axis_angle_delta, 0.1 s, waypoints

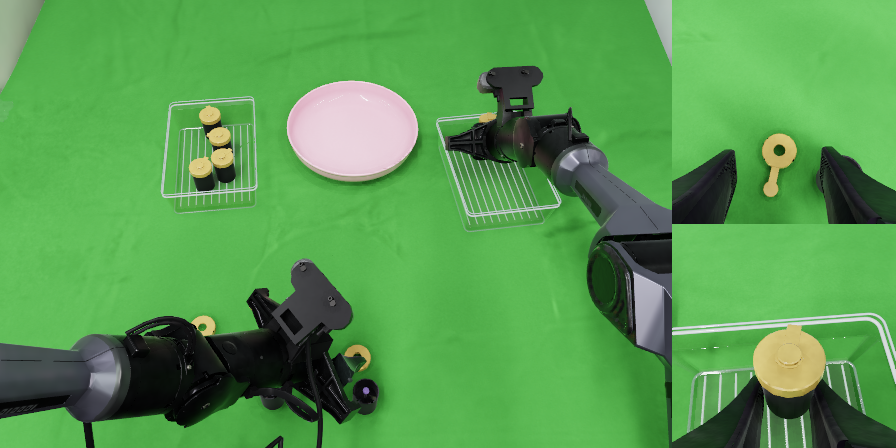R 644 -220 32, 69 10 -72, 14 -99 -1, 27. L 273 -13 83, 47 -53 -71, -76 -66 -1, 49. Camera 9 -25 688, 57 4 -82, 6 -100 0

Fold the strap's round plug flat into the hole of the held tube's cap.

right position: 0.3 -0.3 -0.2; rotation: 0.32 -0.78 -0.54 0.8; gripper: 4.1
left position: 0.0 0.0 0.0; rotation: -0.53 0.21 -0.82 0.4; gripper: 5.0
